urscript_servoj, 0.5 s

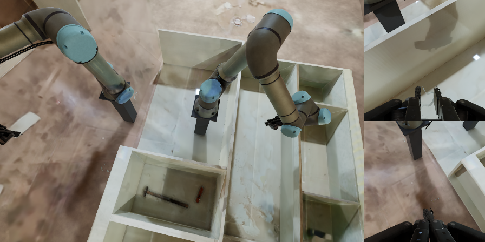R joints 55 -82 78 -71 -92 -4, 465 -477 790, -23 13 -97, 50 87 0, 0. L joints 157 -72 115 -103 -94 13, 34 689 482, -15 -49 -86, -84 52 -16, 22. Camera 574 270 1586, -37 -8 -93, -21 98 0
servoj([0.9614, -1.4258, 1.3541, -1.2424, -1.6062, -0.0722]) # right
rq_move(255) # right
servoj([2.7476, -1.2612, 2.0055, -1.7905, -1.6340, 0.2292]) # left
rq_move(192) # left

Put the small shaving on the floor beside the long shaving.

servoj([3.0524, -1.4822, 2.0303, -1.6530, -1.6762, 0.3169]) # left
rq_move(226) # left
